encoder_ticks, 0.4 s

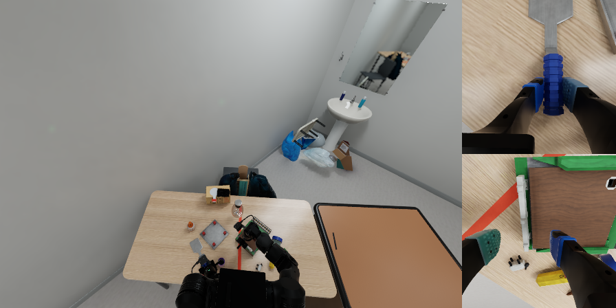R joints 43 16 -56 77 39 5 -78, 291 -54 102, 0 0 -100, 75 -66 1, 53. L joints 26 4 4 91 -16 38 8, 180 179 24, 51 35 -78, 57 -82 0, 20. Camera -75 47 1195, 70 1 -72, 4 -100 2
2537,2225,1413,2925,2492,2102,1166,53,2340,2094,2097,3088,1868,2480,2136,20

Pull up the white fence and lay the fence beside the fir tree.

2549,2219,1397,2917,2504,2095,1173,54,2340,2094,2097,3088,1868,2480,2136,0
